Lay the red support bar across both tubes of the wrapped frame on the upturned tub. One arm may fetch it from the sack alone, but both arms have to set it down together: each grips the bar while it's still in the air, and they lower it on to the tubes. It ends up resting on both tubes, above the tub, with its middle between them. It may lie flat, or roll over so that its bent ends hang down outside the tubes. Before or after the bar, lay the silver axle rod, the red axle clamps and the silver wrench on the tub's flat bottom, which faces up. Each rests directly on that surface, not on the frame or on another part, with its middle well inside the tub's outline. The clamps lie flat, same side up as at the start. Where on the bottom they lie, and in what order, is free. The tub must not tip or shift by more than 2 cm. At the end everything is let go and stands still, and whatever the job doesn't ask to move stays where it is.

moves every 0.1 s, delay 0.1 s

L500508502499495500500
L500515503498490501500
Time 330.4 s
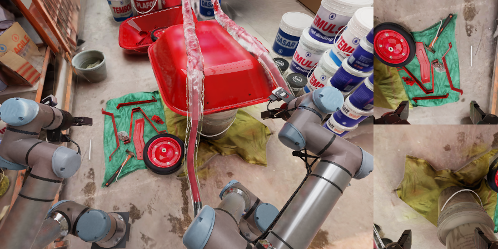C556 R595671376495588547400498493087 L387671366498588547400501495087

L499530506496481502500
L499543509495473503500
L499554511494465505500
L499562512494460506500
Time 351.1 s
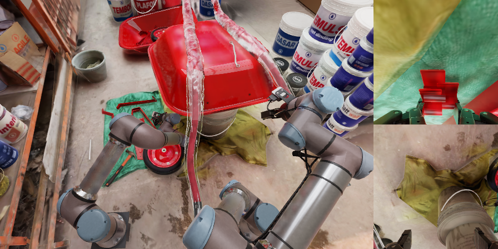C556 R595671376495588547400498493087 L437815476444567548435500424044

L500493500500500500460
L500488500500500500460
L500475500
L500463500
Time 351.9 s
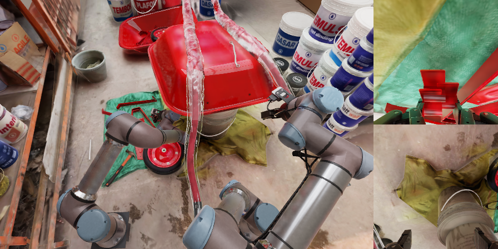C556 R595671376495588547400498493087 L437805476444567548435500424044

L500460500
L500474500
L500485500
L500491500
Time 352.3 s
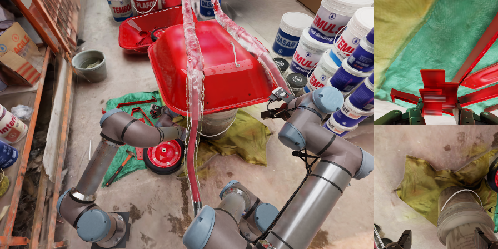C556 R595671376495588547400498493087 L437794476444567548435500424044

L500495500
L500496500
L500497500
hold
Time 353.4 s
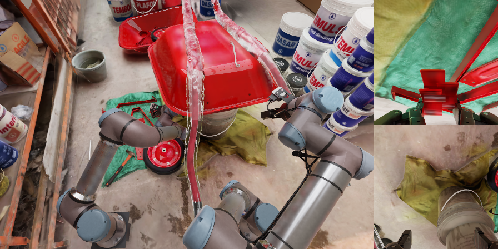C556 R595671376495588547400498493087 L436792476444567549434500425044

L489437481505517493490
L486418476507521491490
L484404471508525489490
L485394469508527489490
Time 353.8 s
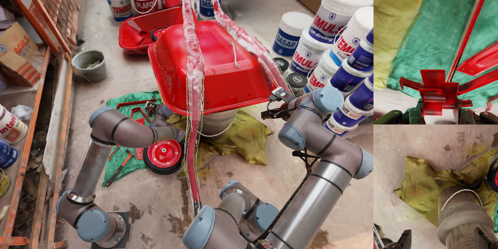C556 R595671376495588547400498493087 L434776471456568559424508435044

L486389468507527489490
L488385468506526491490
L490384468505525492490
L493383468504524493490
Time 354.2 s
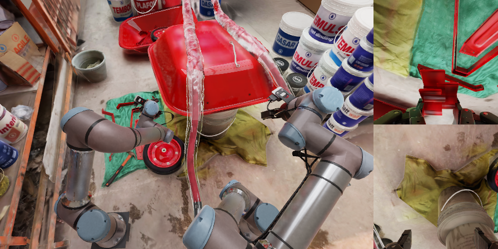C556 R595671376495588547400498493087 L431749464477568570413518454044

L496383469504523493490
L501383470503522494490
L504383471503521495490
L511383473503520497490
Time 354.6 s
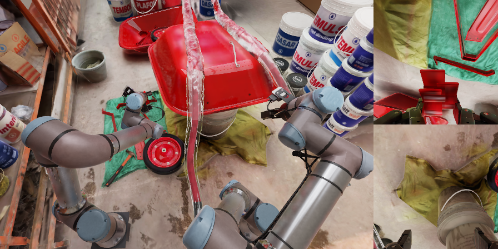C556 R595671376495588547400498493087 L431721457494567574407524471044

L517383475503519498490
L528384479503517500490
L536385482502515501490
L546389485502513502490
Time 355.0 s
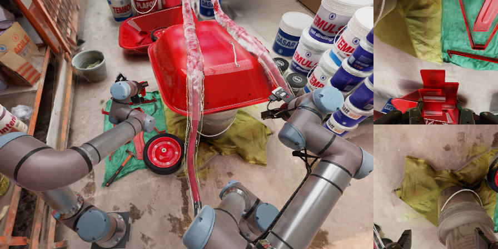C556 R595671376495588547400498493087 L434697452506565576405526485044

L554391487502512503490
L561394489502511504490
L565397490502511504490
L570400492502511505490
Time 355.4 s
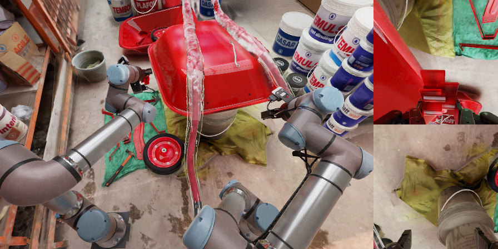C556 R595671376495588547400498493087 L447671448512564576403524495044

L573402493502510505490
L576404493502510505490
L579408494502510505490
L583412495502510505490
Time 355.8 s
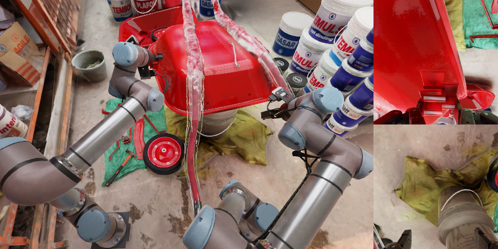C556 R595671376495588547400498493087 L464647447516564575402520504044

L586415495502510506490
L592423495502511506490
L598431495502511506490
L605448496502512507490
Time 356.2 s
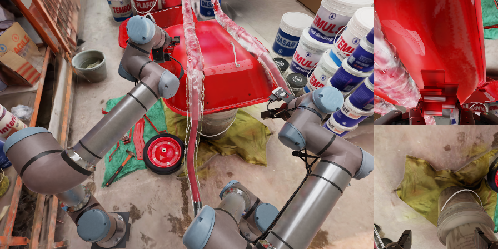C556 R595671376495588547400498493087 L487624446520563575402515514044

L611464497502512508490
L614488500501511508490
L615509502501511509490
L610532507500510509490
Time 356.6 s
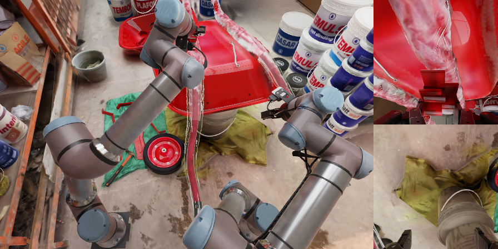C556 R595671376495588547400498493087 L514617445523564573403508523044

L604549511499509509490
L587558516499507508490
L571562519499506506490
L551559522499504504490
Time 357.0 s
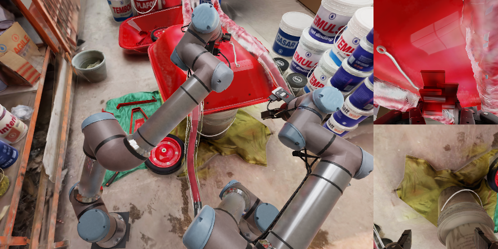C556 R595671376495588547400498493087 L537628448524566571405502530044

L535555523499502503490
L522544521
L514535518
L508527515
